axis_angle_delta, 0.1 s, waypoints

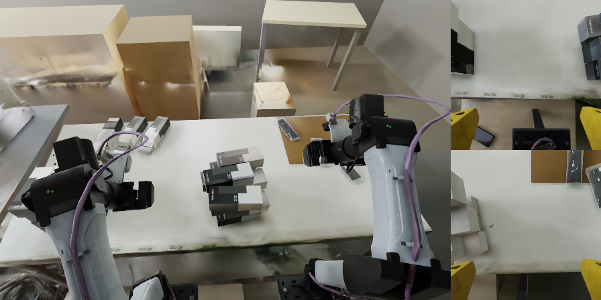R 276 -275 314, 47 1 -88, -2 -100 -2, 94. L 193 276 317, 46 1 -89, 2 -100 0, 94. Camera -95 42 810, 65 -4 -76, -7 -100 -1

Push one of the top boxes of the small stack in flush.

right position: 0.4 0.1 -0.3; rotation: 0.68 0.35 -0.65 2.8; gripper: 9.0
left position: -0.3 -0.8 -0.1
